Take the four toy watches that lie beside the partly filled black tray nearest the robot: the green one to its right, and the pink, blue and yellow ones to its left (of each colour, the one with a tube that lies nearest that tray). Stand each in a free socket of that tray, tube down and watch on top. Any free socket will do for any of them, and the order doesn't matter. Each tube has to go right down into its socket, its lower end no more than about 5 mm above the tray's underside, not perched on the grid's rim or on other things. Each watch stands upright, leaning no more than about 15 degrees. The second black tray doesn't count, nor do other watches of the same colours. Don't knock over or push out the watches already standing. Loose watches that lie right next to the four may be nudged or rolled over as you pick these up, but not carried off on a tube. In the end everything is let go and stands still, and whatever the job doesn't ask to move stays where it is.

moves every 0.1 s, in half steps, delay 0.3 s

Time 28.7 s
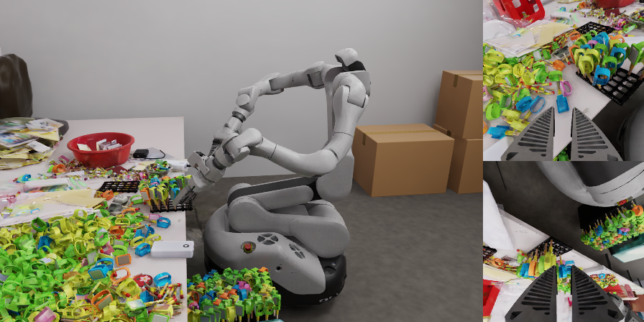C520 R463674698454563438581501441026e544617823 L439687628435573521553523582032e574637614 E500530

L490512503510490497500
L496500506504496500500
L498498502
L500500504
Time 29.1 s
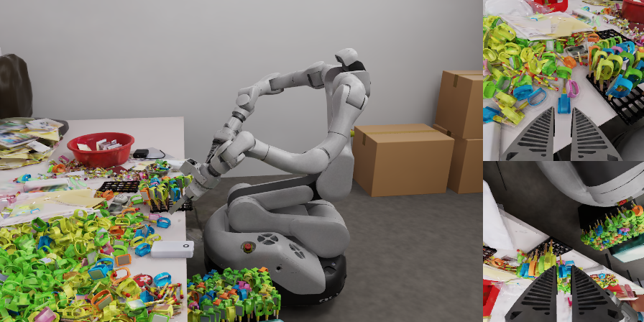C520 R463674698454563438581501441026e544617823 L434693626435573521534503594032e568639619 E500530

hold
hold
hold
L492514504
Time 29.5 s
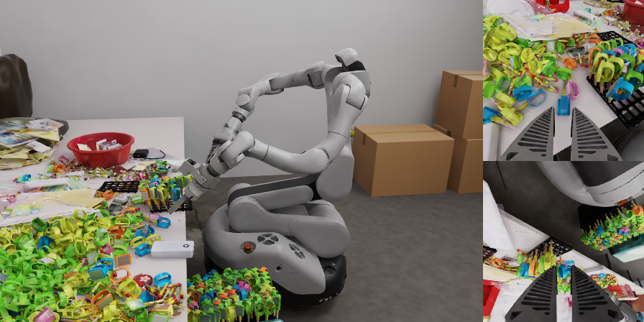C520 R463674698454563438581501441026e544617823 L434693627435573521533502594032e567639620 E500530

L482530507502500498500
L473538512
L467538514
L471534514
L475526515
L481518511
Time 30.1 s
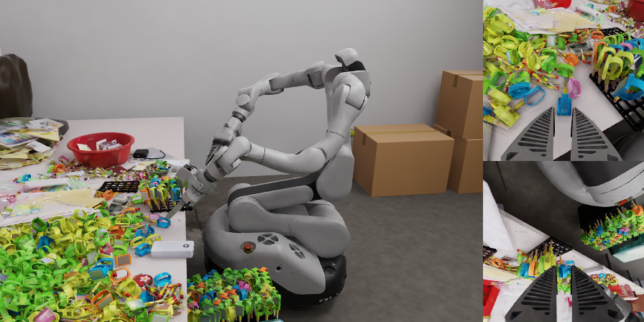C520 R463674698454563438581501441026e544617823 L431700627436574521532501595032e565639622 E500530

L485512509
L492504508500502502495
L494498508500502502495
L496496504500502502495
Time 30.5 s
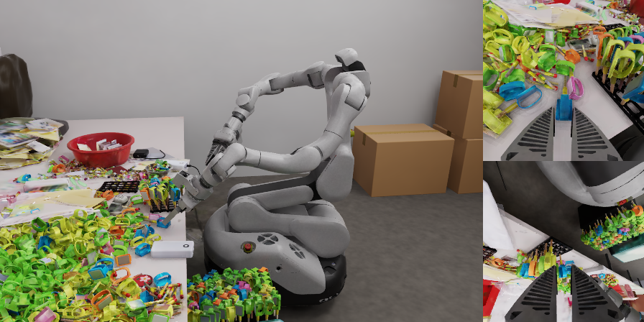C520 R463674698454563438581501441026e544617823 L427705629436574521532500595032e562638624 E500530

L496496504500502502495
L498498502500502502495
L498498502500502500495
L500500500500502500495
